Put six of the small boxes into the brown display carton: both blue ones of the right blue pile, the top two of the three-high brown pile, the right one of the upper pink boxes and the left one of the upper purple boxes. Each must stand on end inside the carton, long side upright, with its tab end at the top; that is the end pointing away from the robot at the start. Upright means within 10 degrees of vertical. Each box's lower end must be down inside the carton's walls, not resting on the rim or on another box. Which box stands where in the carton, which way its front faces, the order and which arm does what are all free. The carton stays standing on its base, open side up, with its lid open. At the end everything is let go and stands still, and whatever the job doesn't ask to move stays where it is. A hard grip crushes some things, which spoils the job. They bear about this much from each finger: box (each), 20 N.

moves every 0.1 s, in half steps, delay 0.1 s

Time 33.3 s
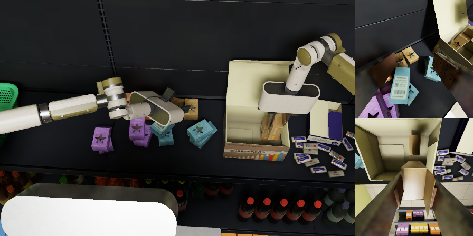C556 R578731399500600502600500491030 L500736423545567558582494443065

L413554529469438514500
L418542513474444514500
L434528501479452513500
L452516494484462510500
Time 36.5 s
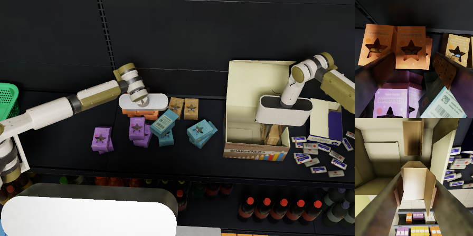C556 R578748399500600502600500490030 L474759436500587550600500500065

R500528500 L500514508500500500495
R501526499 L501514507500500500495
R500526497 L501508504500500500495
R499528499 L500502500500500500495
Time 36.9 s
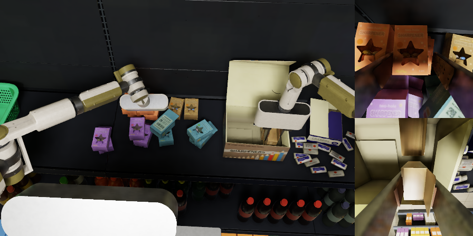C556 R579753399500600502600500490030 L474761437500587550600500501060

R499522499 L500500500500500500495
R499516499 L500500500500500500495
R500512500 L500500500500500500495
R501508499 L500500500500500500495
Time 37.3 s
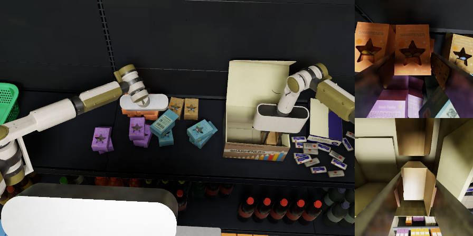C556 R578758399500600502600500490030 L474761438500586550600500501053

R500504500500500500515 L501500499500500500495
R500502500500500500514 L500500500500500500495
L500500500500500500495
L500500500500500500495
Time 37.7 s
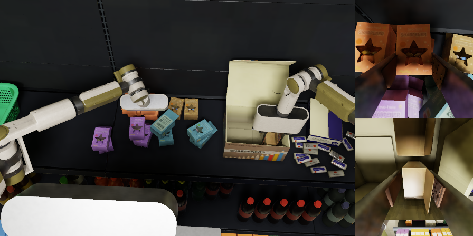C556 R579758399500600502600500490045 L474761438500586550600500501047

L500500500500500500495
L500500500500500500495
L500500500500500500495
L500500500500500500495
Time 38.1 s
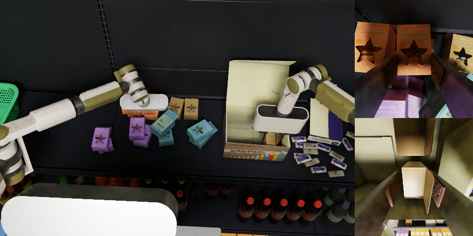C556 R579758399500600502600500490045 L474761438500586550600500501045

L500500500500500500508
hold
R500490500
R500478500
R499484501
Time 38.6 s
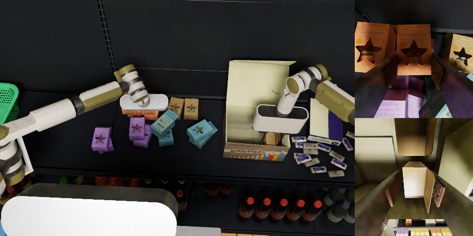C556 R578757399500600502600500491045 L474761438500586550600500501045

R499484501 L503488500
R500476500 L507476499
R501474501 L507474499
R501474501 L507474499
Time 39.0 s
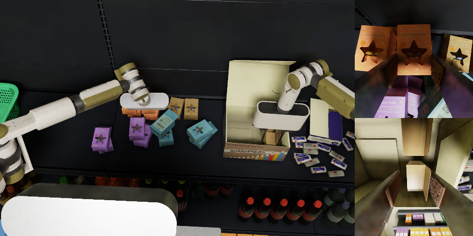C556 R578753399500600502600500491045 L474759437500587550600500500045

R500474500500502500512 L510474499501506499500
R500474500500502500512 L511474497506514497500
R500472503 L507476496509516497500
R500472503 L507476496509516497500
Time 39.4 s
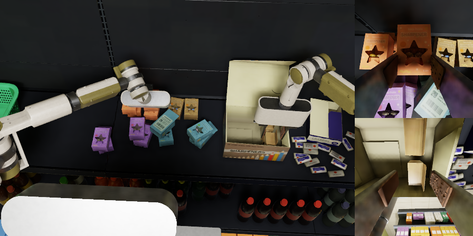C556 R578748399500600502600500490056 L477753436504585552600499494045

R500484500 L501486499504508499500
R500496500
hold
hold
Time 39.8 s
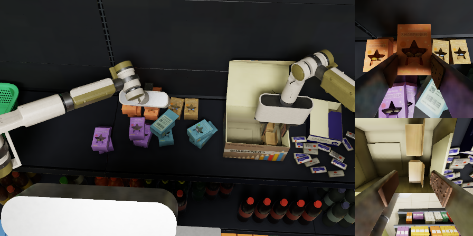C556 R578745399500600502600500490056 L478751436508584554599498488045

R497500500499498501500
R486498497494494506500
R469496491487490513500
R453492490484486521500
R441484491483482528500
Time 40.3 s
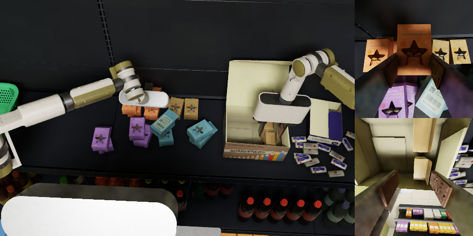C556 R574744398493600496600507496056 L478751436508584554599498488045

R429474494483478534500
R419464501484478538500
R415452508487476544500
R415442513492476549500
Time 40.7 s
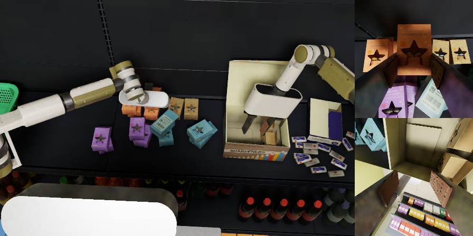C556 R558738397468593480593534510056 L478751436508584554599498488044

R418434519498480549500
R423428525504482550500
R433426529507484547500
R445432529510486541500
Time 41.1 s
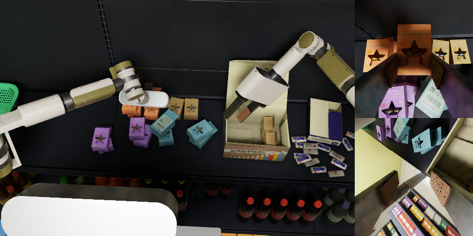C556 R541723401440575473571566524056 L478751436508584554599498488044

R456440526511490534500
R470454521508494526500
R484474513504496516500
R493492504503498506500
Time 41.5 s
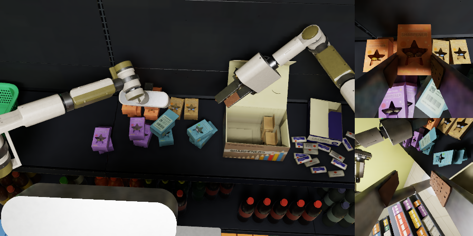C556 R533711406426562473553578533056 L478751436508584554599498488044

hold
hold
hold
hold
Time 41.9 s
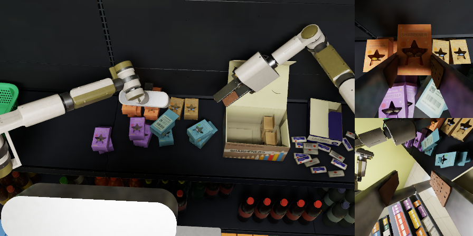C556 R532711406426561472551579534056 L478751436508584554599498488044

L507500501501506499500
L525496500507520496500
L545490495516534493500
L564484482523546489500
L577472464528556486500
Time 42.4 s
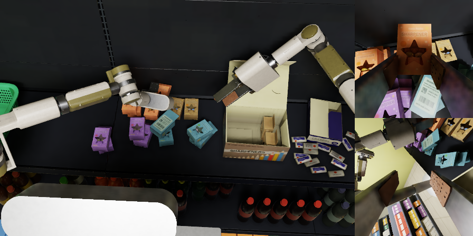C556 R532711406426561472551579534056 L487748435524577559595496468044

L581460443533562485500
L579448420535564485500
L570440403537560483500
L558436396536554482500
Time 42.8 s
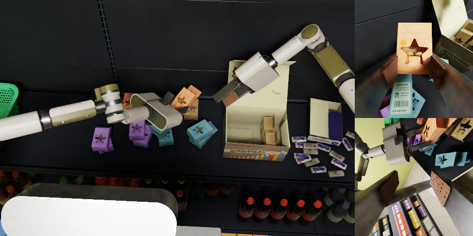C556 R532711406426561472551579534056 L506737421561556556568500427044

L542440400531544483500
L526452418523532486500
L512472449513518493500
L502492484504506499500
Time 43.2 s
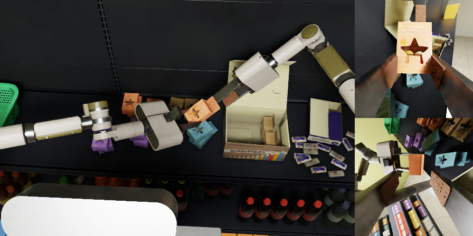C556 R532711406426561472551579534056 L515725402582537544543511411044

hold
hold
hold
hold
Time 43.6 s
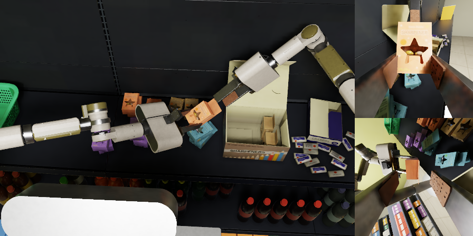C556 R532711406426561472551579534056 L515724400583537543541512410044

R494504497 L506496503
R489508497500502500500 L511492503
R487508496 L514492503
R494506497 L508494503
R494506497500502500495 L507494501
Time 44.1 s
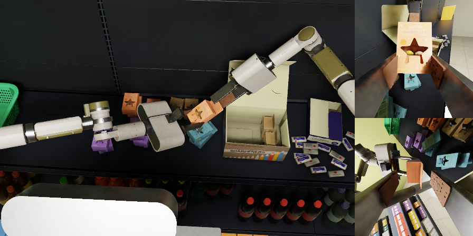C556 R530712406425561473551579535056 L517724401583537543542512410044

R490506496501502499495 L508494503
R492506494501500499495 L508494503
R494506497500500500495 L508494503
R496506499500500500495 L508494503
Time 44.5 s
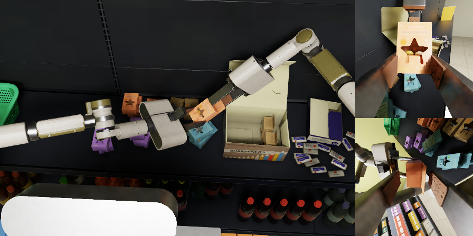C556 R528713405425561474552578535050 L518722401583537543542512410044

R493504499500500500495 L507494501
R492504497500502500495 L506496503
R494504497500502500495 L506496503
R497504497500500500495 L504496501
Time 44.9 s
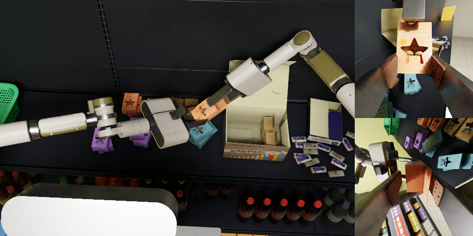C556 R526714405425561475552578535044 L520721402583537543542512410044

R496504499500500500495 L506496500
R496504499500500500495 L504498501
R499504499500500500495 L504498501
R499502499500500500495 L504498501
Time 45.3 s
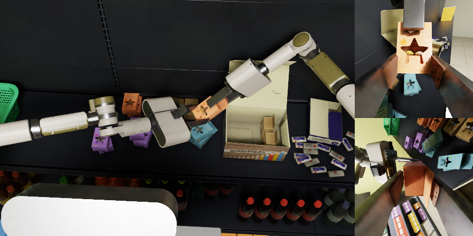C556 R526715404425561475552578535037 L521721402583537543542512410044

R496502499500502500495 L504496501
R496502499500502500495
R500496500500500500495 L500492500
R500488500500500500495 L500488500
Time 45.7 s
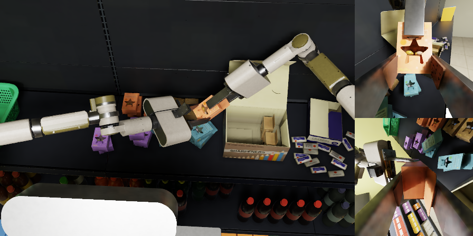C556 R525715404425561476552578535031 L521720402583537543542512410044

R500492500500500500495 L500492500
R500498500500500500495
hold
hold
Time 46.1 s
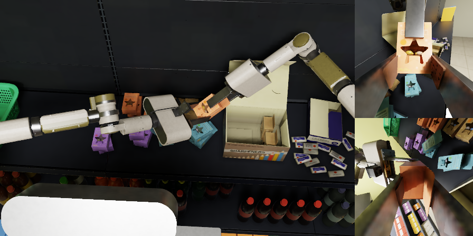C556 R526714404425561476552578535028 L521719402583537543542512410044

R500500500499500499508 L500500500500500500526
L500500500500500500526
L500500500500500500506
hold
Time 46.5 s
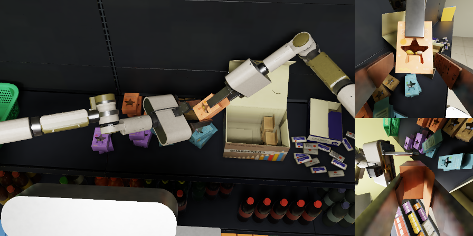C556 R526714404425561476553578534028 L521719402583537543542512410070

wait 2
R508492503 L494490497
R518486504 L489482491
R521484507 L486480491
R518484507 L486480491
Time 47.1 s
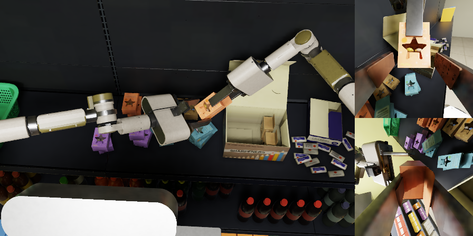C556 R527713404425562475553578534028 L520717401583537543542512410070

R510490504 L492488497
R503498503
hold
hold
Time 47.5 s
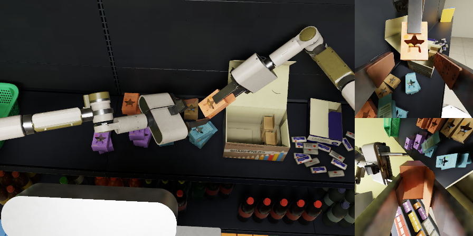C556 R530711406425562476553578534028 L519714400583537543542512410070

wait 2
R501504499500500497500
R509516494497502489500
R517530492495506477500
R527542493492510466500
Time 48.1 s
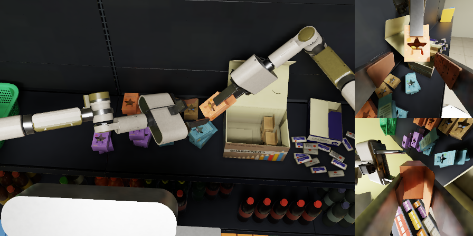C556 R530712405427564475556576533028 L519714400583537543542512410070

R540548495492512460500
R547550499495516455500
R557548506499520450500
R565540515505522451500
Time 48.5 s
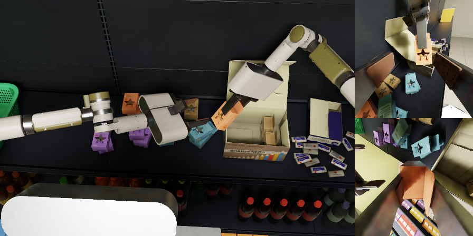C556 R539723404448582477580557521028 L519714400583537543542512410070

R569532522509526452500
R570522529512526455500
R566512533515524461500
R559504534517522466500
